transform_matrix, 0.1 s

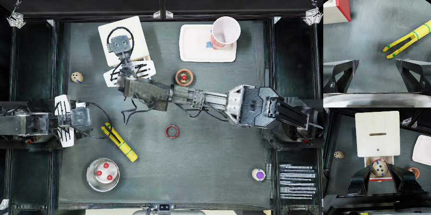R 193 109 134, 47 15 -87, 26 -96 -3, 46. L 19 249 135, 8 -42 -90, -99 -17 0, 62. Camera 3 -6 849, 8 1 -100, 0 -100 -1
right matrix: 0.841 0.262 0.474 0.193 0.216 -0.965 0.152 0.109 0.497 -0.025 -0.868 0.134; gripper: 0.046
left matrix: 0.155 -0.985 0.076 0.019 -0.892 -0.172 -0.419 0.249 0.426 -0.003 -0.905 0.135; gripper: 0.062

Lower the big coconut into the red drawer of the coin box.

right matrix: 0.856 0.243 0.456 0.194 0.212 -0.970 0.120 0.109 0.472 -0.006 -0.882 0.095; gripper: 0.003
left matrix: 0.153 -0.985 0.076 0.019 -0.892 -0.171 -0.419 0.249 0.425 -0.004 -0.905 0.135; gripper: 0.063
